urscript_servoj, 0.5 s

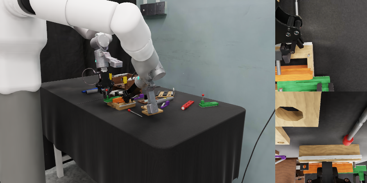R joints 70 54 -101 -81 -134 5 -48, 409 -138 49, 1 75 -66, -100 1 0, 16. L joints -96 5 121 -88 -80 48 -13, 337 -73 60, -2 -21 -98, -100 1 1, 11. Camera -209 -975 360, 61 75 -26, 77 -63 -1
servoj([1.2186, 0.9411, -1.7565, -1.4091, -2.3336, 0.0794, -0.8330]) # right
rq_move(197) # right
servoj([-1.6726, 0.0834, 2.1120, -1.5342, -1.3981, 0.8376, -0.2348]) # left
rq_move(216) # left

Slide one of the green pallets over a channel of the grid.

rq_move(255) # right
servoj([-1.6783, 0.0691, 2.1275, -1.4804, -1.3681, 0.8139, -0.2948]) # left
rq_move(255) # left
